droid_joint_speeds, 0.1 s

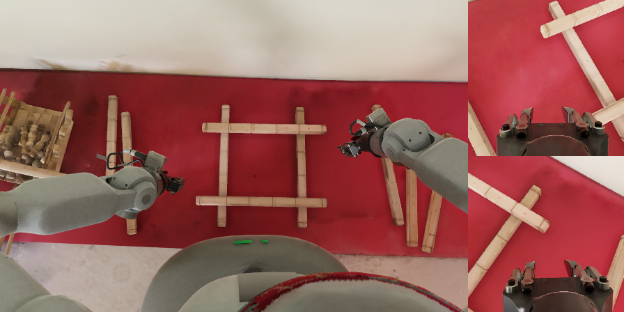R joints -9 39 -60 78 68 -35 0, 485 -268 95, 28 19 -94, 56 -83 0, 45. L joints 2 -35 85 -98 -93 16 -28, 378 220 98, 32 -14 -94, -40 -91 0, 46. Camera 114 47 1247, 27 1 -96, 2 -100 0

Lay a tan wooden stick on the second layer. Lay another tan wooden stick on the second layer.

[-0.24, -0.20, 0.23, 0.12, 0.50, 0.10, 0.51, 0.53, 0.10, 0.13, -0.15, 0.06, -0.44, -0.21, -0.20, 0.53]
